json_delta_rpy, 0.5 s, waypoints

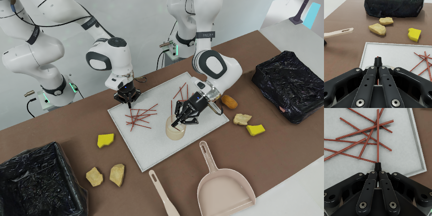R 318 -107 30, 23 -6 -97, -26 -97 0, 2. L 555 7 133, 14 -87 -47, -99 -15 0, 2. Camera 906 -237 961, -46 24 -85, 46 89 0

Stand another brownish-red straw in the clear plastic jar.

{"right": {"position": {"x": -3.2, "y": 8.0, "z": 8.1}, "rotation": {"roll": 0.6, "pitch": 1.9, "yaw": 1.1}, "grip": 0.00}, "left": {"position": {"x": 0.2, "y": 0.3, "z": 0.5}, "rotation": {"roll": 0.1, "pitch": 0.1, "yaw": 0.1}, "grip": 0.00}}
